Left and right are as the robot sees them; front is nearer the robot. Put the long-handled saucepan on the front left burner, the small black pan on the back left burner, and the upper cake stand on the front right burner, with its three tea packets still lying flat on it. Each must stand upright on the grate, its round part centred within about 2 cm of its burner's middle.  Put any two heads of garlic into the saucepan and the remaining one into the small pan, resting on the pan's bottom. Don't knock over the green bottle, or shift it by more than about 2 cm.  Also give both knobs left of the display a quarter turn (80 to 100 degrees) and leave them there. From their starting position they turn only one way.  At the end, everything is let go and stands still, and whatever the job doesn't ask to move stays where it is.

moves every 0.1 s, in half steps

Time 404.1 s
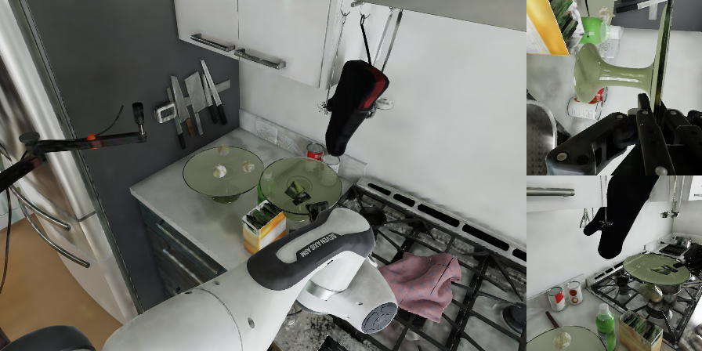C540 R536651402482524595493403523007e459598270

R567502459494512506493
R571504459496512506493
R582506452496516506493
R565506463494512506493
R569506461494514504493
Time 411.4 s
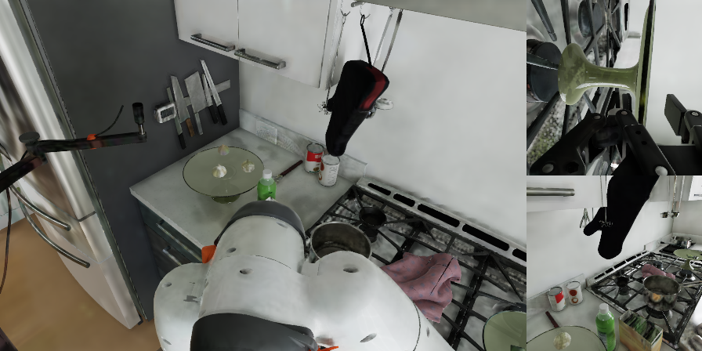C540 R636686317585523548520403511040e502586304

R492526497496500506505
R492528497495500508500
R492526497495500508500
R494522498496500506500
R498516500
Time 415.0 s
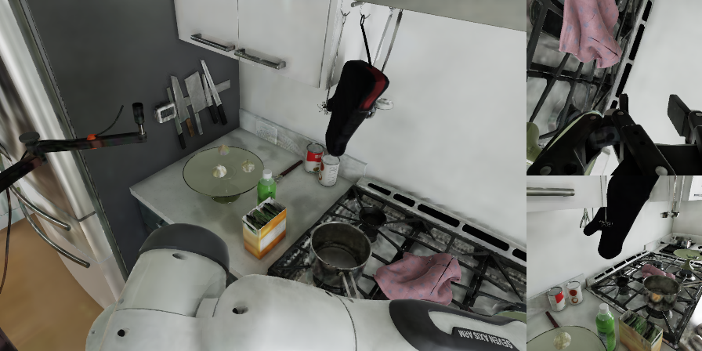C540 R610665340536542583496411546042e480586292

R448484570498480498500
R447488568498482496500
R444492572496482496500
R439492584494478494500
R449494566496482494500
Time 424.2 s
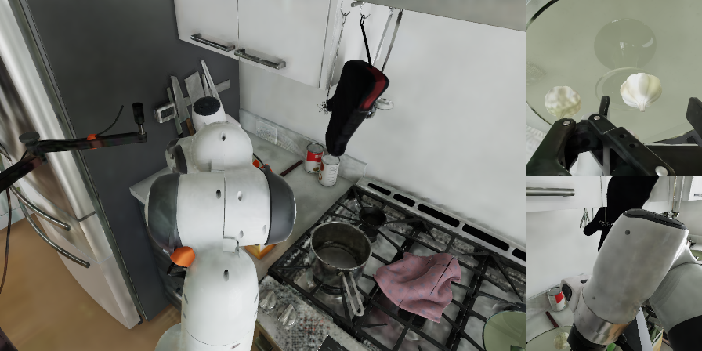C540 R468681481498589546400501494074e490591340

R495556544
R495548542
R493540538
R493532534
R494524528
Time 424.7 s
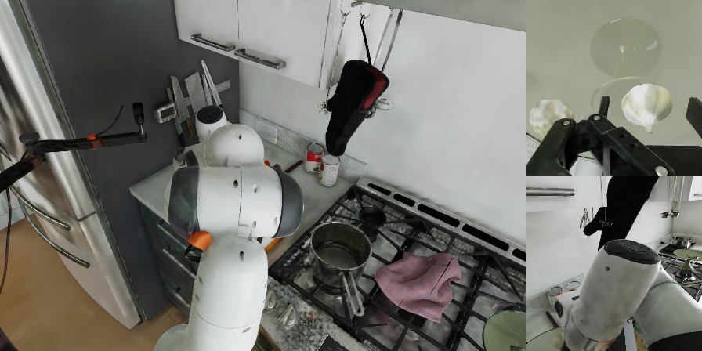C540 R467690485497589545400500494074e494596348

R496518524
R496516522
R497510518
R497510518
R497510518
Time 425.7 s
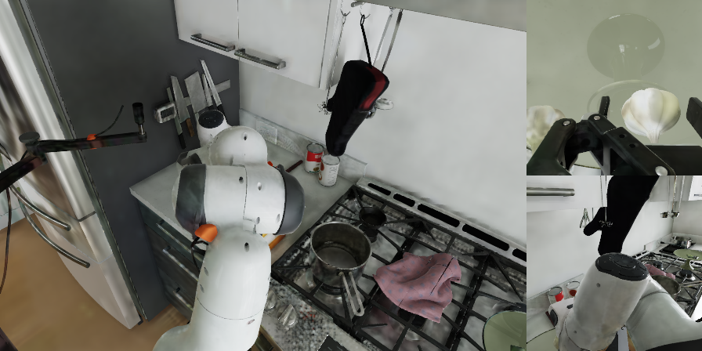C540 R467695489497589546400499494074e495598353

R500498506504498500460
R498500502502500500460
R500500500502500500460
R500500500500500500460
R502502498500500500460
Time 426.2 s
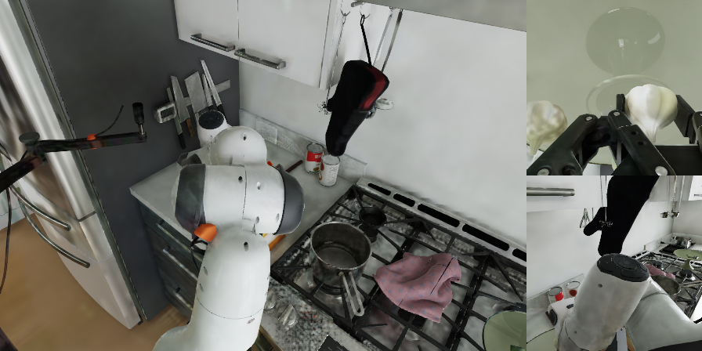C540 R467694490496588547400499494047e495599353

R500502496500500498460
R500502496500500498460
R500502496500500500460
R500502496
R500502496
R500502496
R500502496
R500502496
R500502496
R500502496
R500502496
R500502496
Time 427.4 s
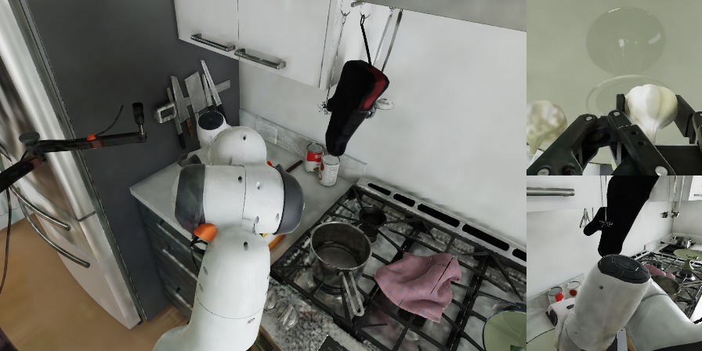C540 R467695490497588548400500494047e494598352

R500502496
R500502496
R500502496
R500502496
R500502496
R500502496
R500502496
R500502496
R501460484
R502416472
R516386451
R531364434502496494490
R548386422505494492490
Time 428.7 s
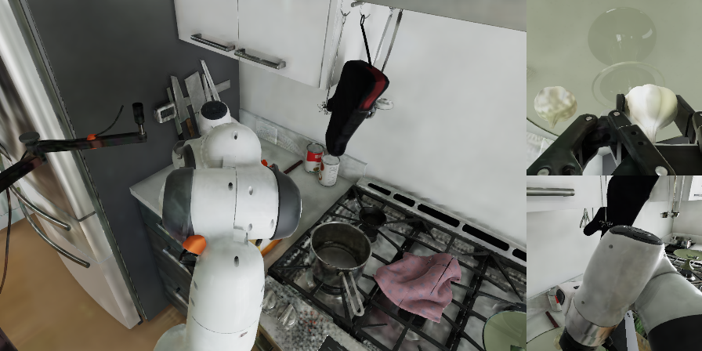C540 R468682484494588548400496495047e491593343

R559418414507492490490
R563446415507492492490
R563458419509492493490
R562458427513492493490
R562456431515492493490
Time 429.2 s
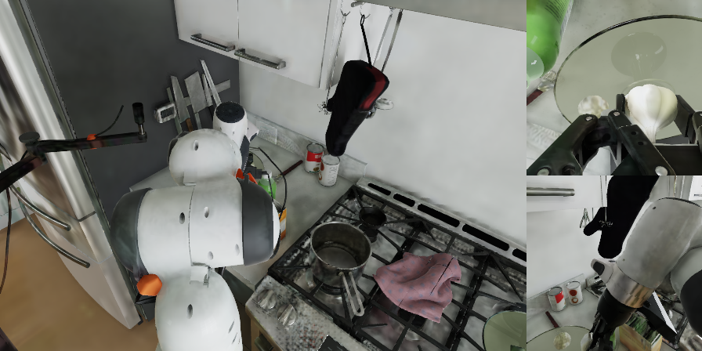C540 R480676469493587549400496493047e481586326

R563454433515492493490
R561454435515492493490
R557452438513490493490
R555456442512490495490
R554458446510488495490
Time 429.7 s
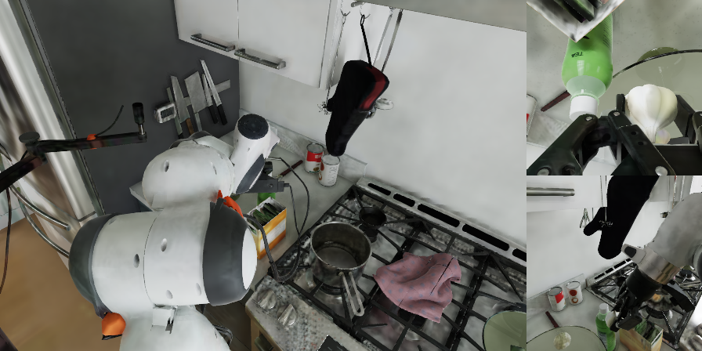C540 R495672456494584554400498492047e475585312

R554462448510488497490
R556466452508488497490
R560468456506488498490
R559470462504488498490
R561474469504488498490
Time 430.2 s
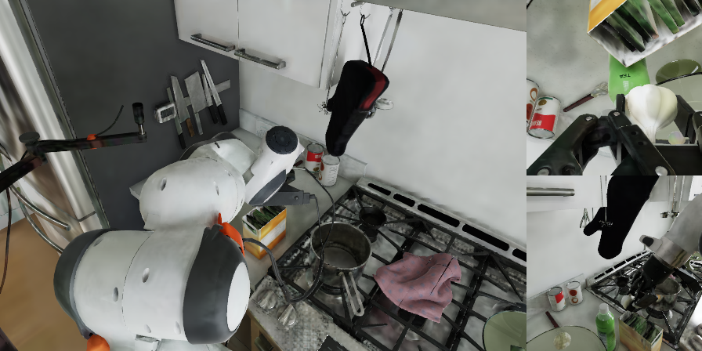C540 R511671445494583556400499491047e474585304

R564476475504486498490
R566478479504486498490
R569480485502488498490
R573482490502488498490
R575484494502488498490
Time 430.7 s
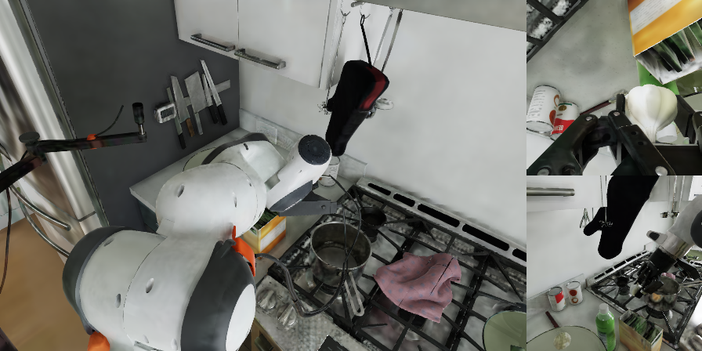C540 R526671437493583556401499490047e476585303

R580486498500488498490
R588488503500488498490
R590488507500488498490
R595488511500488498490
R597490514500490498490
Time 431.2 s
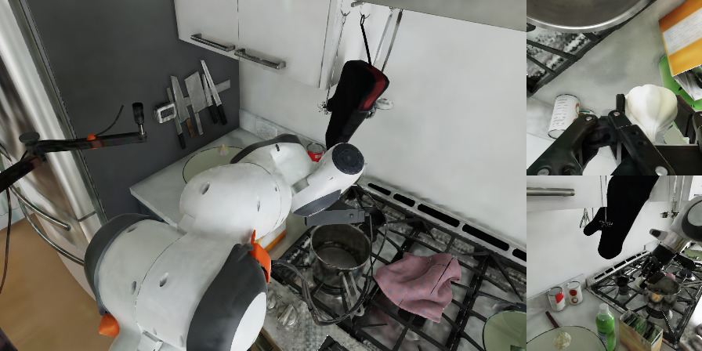C540 R542673432493583555401499489047e480585305

R599490516500490498490
R601492518498488498490
R603494520496488498490
R605496522496488496490
R606500528494488496490
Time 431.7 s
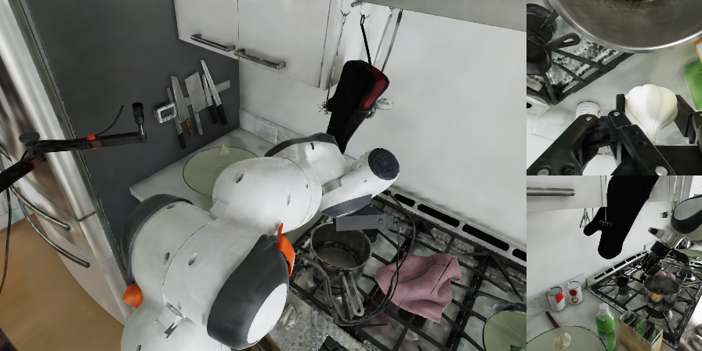C540 R558675429492584554401498488047e487585312

R608504530492488495490
R610508533490488495490
R611512539489488493490
R611516545487488493490
R609520549485490493490
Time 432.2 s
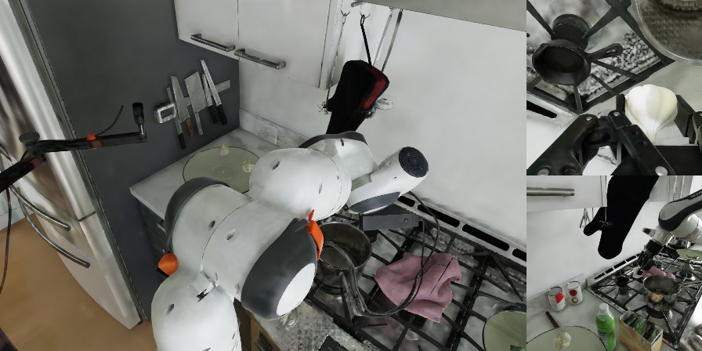C540 R575679431492586550401498488047e497587322

R608522555483490493490
R608526559483490493490
R606526560482492495490
R599536562482494495490
R595546564482494495490
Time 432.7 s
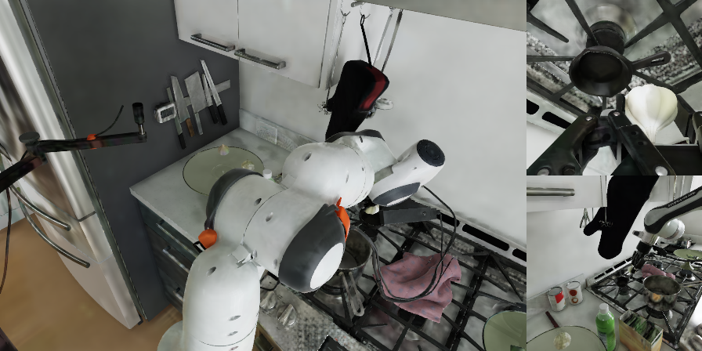C540 R590686437493590543401499485047e508593334

R580544556484494495490
R562554555488494497490
R546556552490496497490
R535548545492496497490
R527542542494496496490
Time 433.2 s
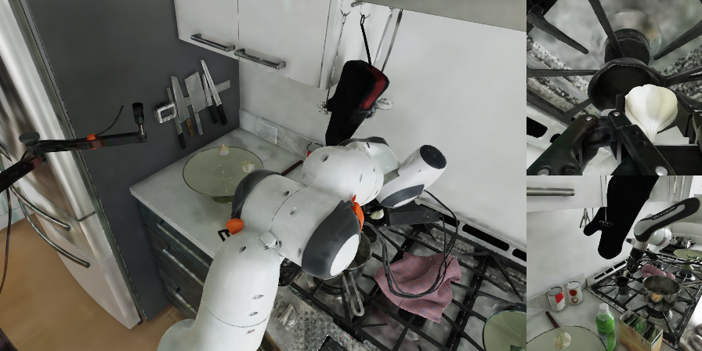C540 R597698443491592538401497485047e517600343

R521534542496496494490
R517528541498496494490
R515522541499496492490
R515518541501496492490
R515514539500496494490
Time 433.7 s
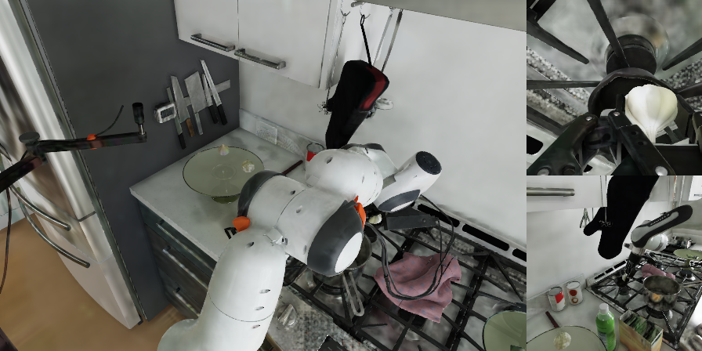C540 R597705444492593537401497485047e519603346

R515506537500496494490
R515504537500496494490
R515506537500496494490
R513510537500496494490
R513510537500496494490
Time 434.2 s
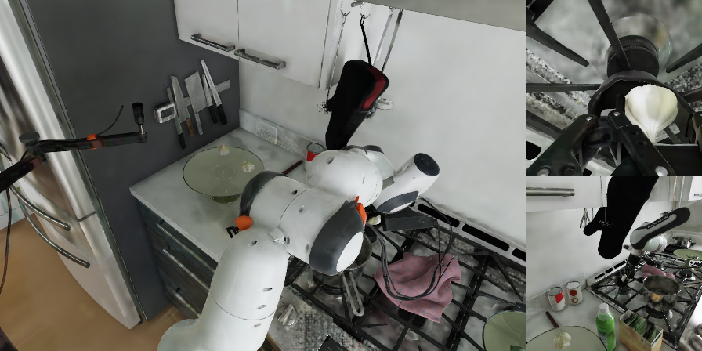C540 R597707445492593537401497485047e520604347

R513506535500496494490
R513502533500496494490
R513502533500496494490
R513502533500496494490
R512502529500496494490
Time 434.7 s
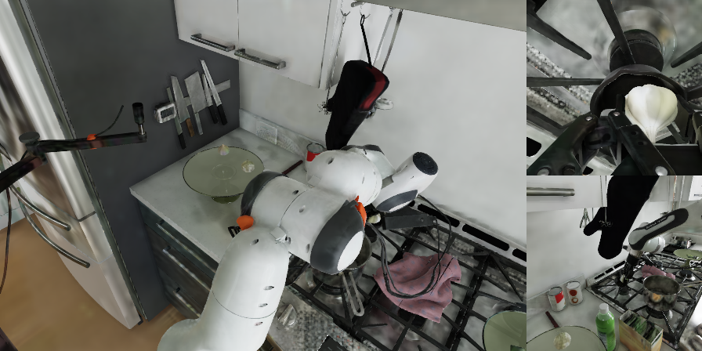C540 R598707448492593537401498484047e520605348

R511504519
R507500509
R506494500
R504490496
R500490494
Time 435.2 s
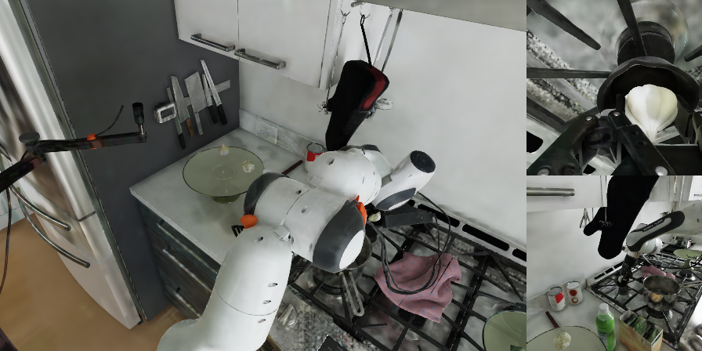C540 R599708450494593537401500483047e521607350

R498494494
R497496492
R497496492
R497496492
R497496492
R494498494
R494498494
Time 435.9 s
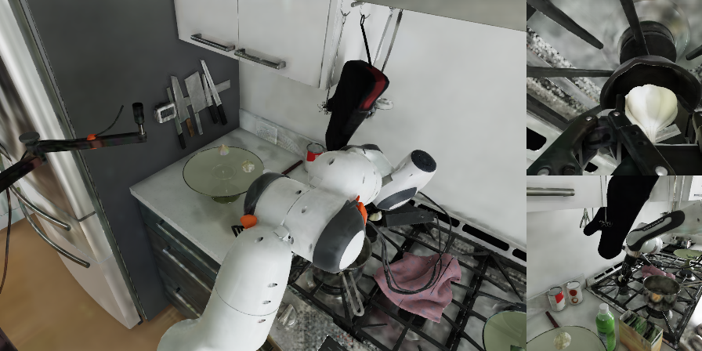C540 R600707450494593537401501483047e521606350

R492500493
R492500493
R494500496500500502514
R496500498500500502512
R498500500500500502512
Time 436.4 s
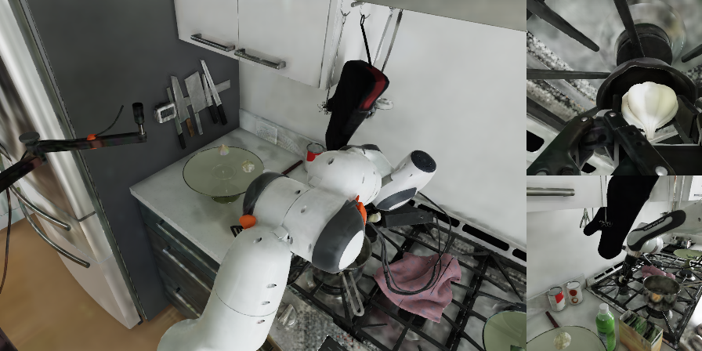C540 R599707449494593537401500483053e521606350

R498500500500500500506
hold
hold
hold
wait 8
R503460488
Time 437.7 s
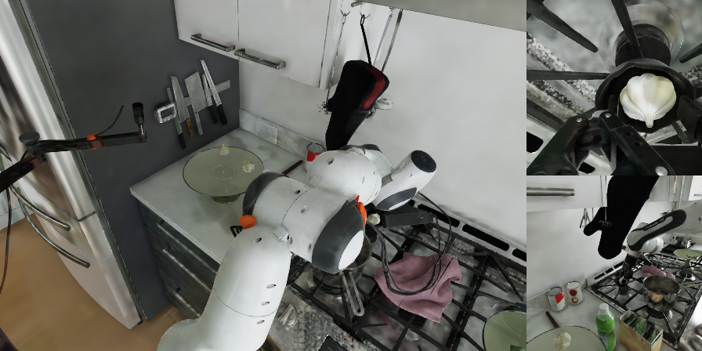C540 R599707449494593537401500483059e520605349

R506420476
R495384460502500500500
R484366445504500502500
R458388441506500504500
R436418441508500505500
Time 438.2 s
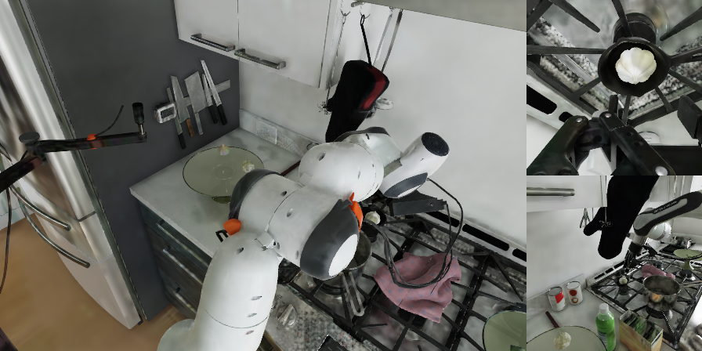C540 R597687444494592540401501484059e514598341

R424446446510500505500
R412462451512500505500
R405466459516500505500
R406466467518498503500
R404466472518498501500
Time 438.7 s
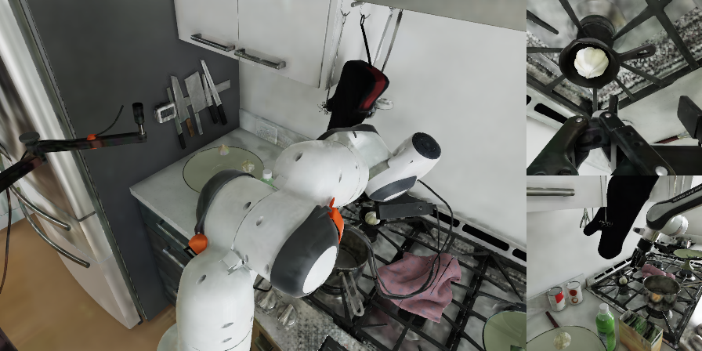C540 R582680436492589544401499484059e503590329

R403466478516498501500
R405466485516500501500
R404468493514500499500
R406468501512502499500
R407470505510504501500
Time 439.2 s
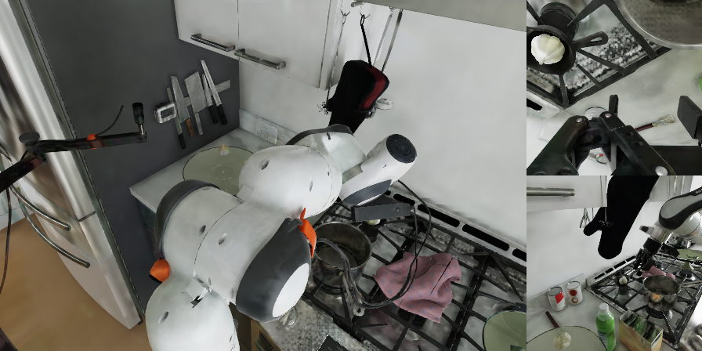C540 R567675433491587548401499483059e494586319

R407472513508506501505
R406474517506506500505
R410476521506506500500
R412478523502506500500
R414478525
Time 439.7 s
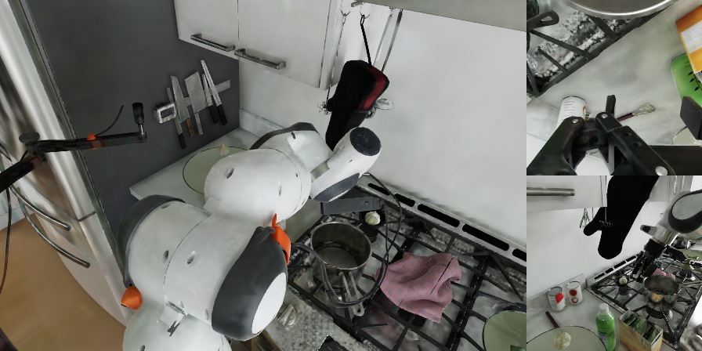C540 R546671436491586550401499485064e485584311

R420480526
R420480528498506498504
R419480530498506498500
R421480530498506496500
R421480532498506496500
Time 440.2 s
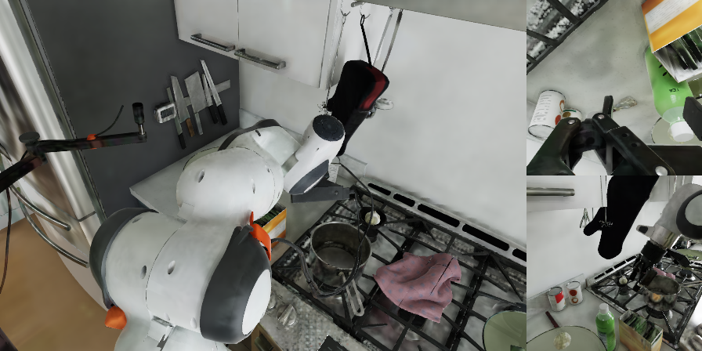C540 R529668441493588548401499487068e480584308

R421480534498506498500
R421482534
R423482538498504498505
R422484544498504498505
R426482548
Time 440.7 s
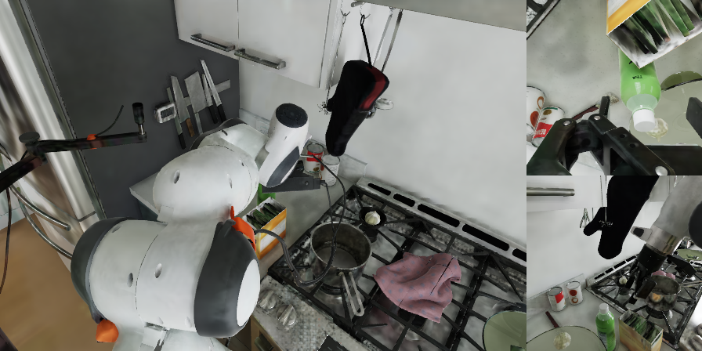C540 R513667446495589545401500489073e476585308

R427482559
R428484569
R432488575
R435494585
R439498594
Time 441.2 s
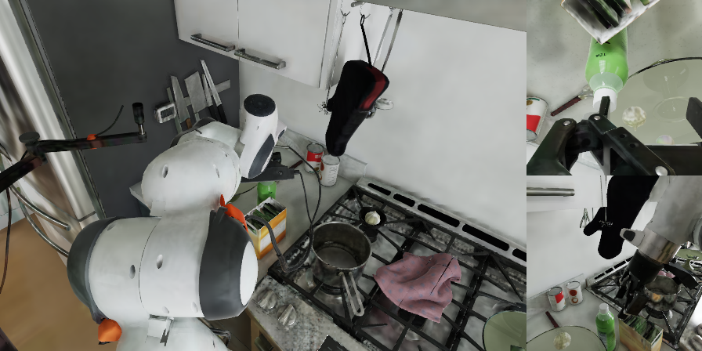C540 R498665454497589545401502490073e476585311

R442502598
R446504604
R449508610
R453508611502498506500
R457510615504496506500
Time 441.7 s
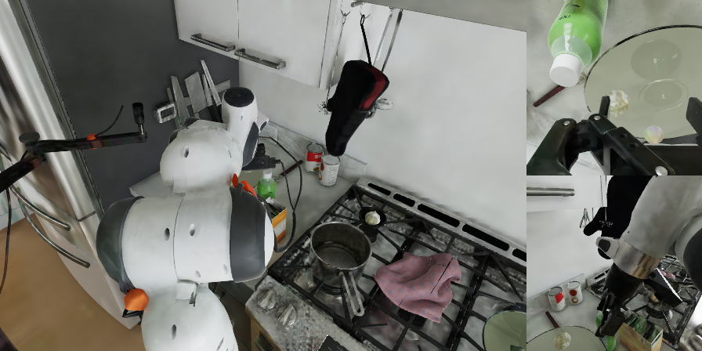C540 R487667467497589545401502489073e481586322

R461512619504496506500
R461514619506496506500
R460516621505496508500
R458518621505496508500
R461518619503498508500
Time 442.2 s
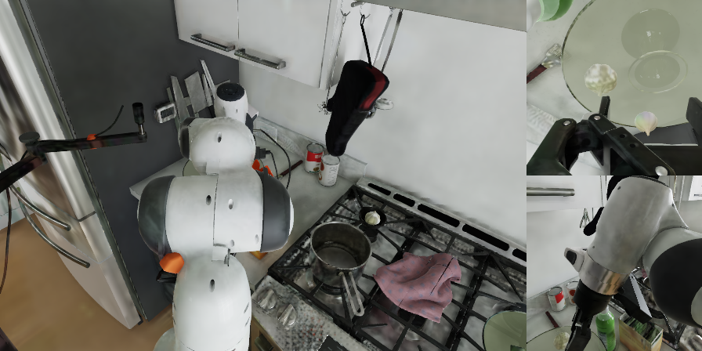C540 R480671483496588547401502486073e488590337

R460518621504498506500
R462518621504498506500
R469520614504498506500
R481518591
R488516581
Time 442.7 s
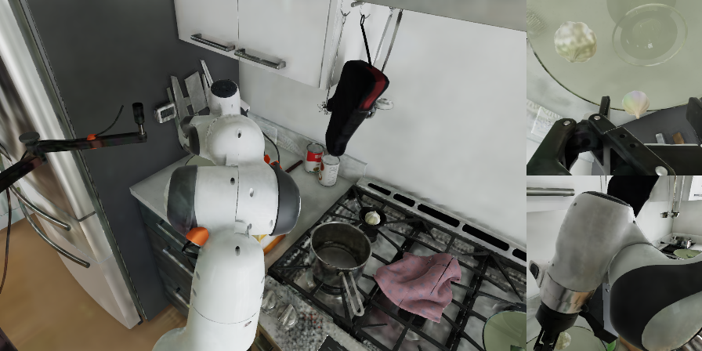C540 R472674498492587549401500484073e493597351

R490512571
R491510565500500502500
R492510558
R496512550
R501512544
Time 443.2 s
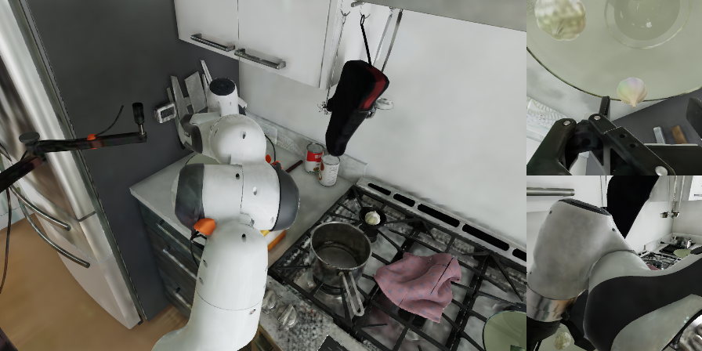C540 R469675506491586550401500483073e493602358

R503512540
R503510540
R501510538
R501510536498500500500
R504510530
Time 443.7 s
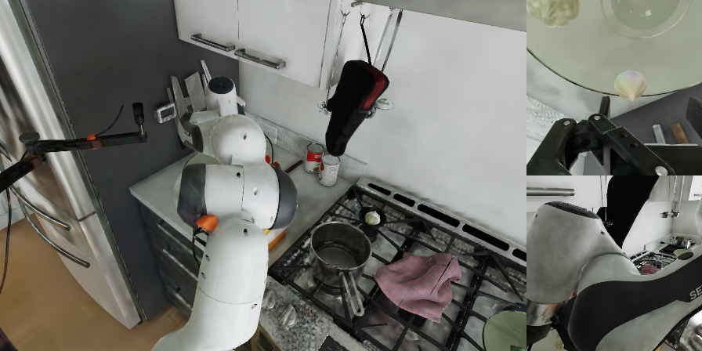C540 R467675509490586550402499483073e493605361

R508510525
R510510521
R511508517
R509506517
R505502512
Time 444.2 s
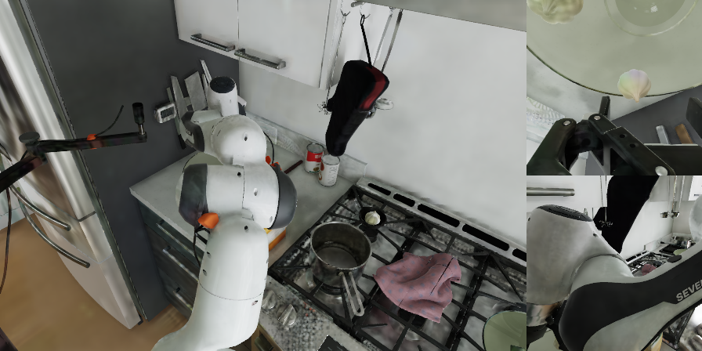C540 R468676511491587549401499483073e493606363

R501500508
hold
hold
hold
R502500496
R502500496
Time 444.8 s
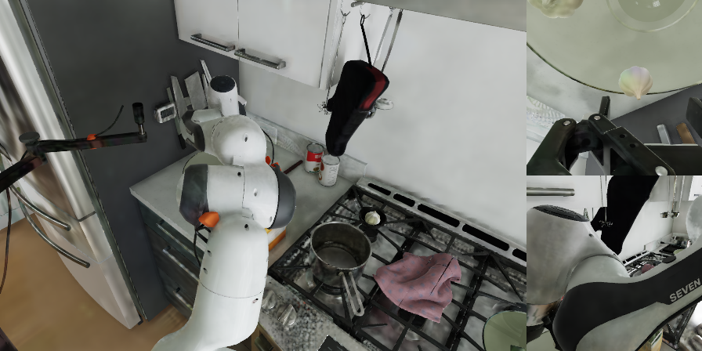C540 R468676513491587549401499483073e493608364

R502500496
R500500496
R500500496
R500500496
R500500496
R499524514
R498548530
R495554536
R492558546
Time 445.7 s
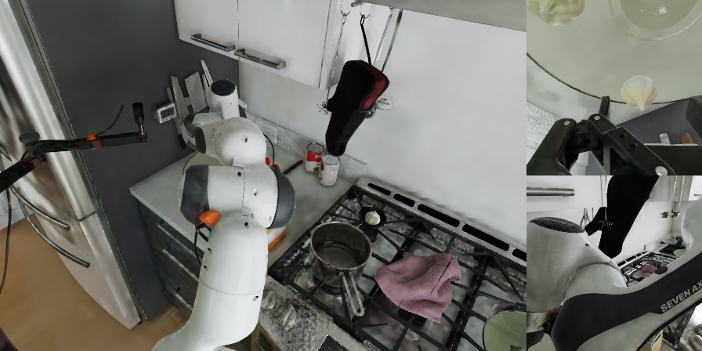C540 R469682514492588548402500483073e493610367

R490554549
R490544551
R492538548506502502500
R493530544506502502500
R493522540506502500500
